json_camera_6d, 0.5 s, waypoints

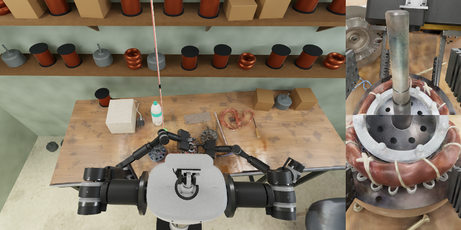R 194 265 1418, -88 10 46, 20 -81 56, 66. L 157 213 1351, 81 33 48, -4 85 -52, 60. Camera 1380, -1 -57 -82
{"right": {"position": [0.194, 0.265, 1.418], "rotation": [-0.424, -0.585, -0.692, 0.197, -0.805, 0.560], "gripper": 0.066}, "left": {"position": [0.157, 0.213, 1.351], "rotation": [0.579, -0.405, -0.707, -0.041, 0.852, -0.522], "gripper": 0.060}}

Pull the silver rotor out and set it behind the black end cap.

{"right": {"position": [0.195, 0.267, 1.420], "rotation": [-0.433, -0.578, -0.692, 0.193, -0.809, 0.555], "gripper": 0.066}, "left": {"position": [0.160, 0.215, 1.356], "rotation": [0.578, -0.407, -0.707, -0.037, 0.853, -0.521], "gripper": 0.060}}
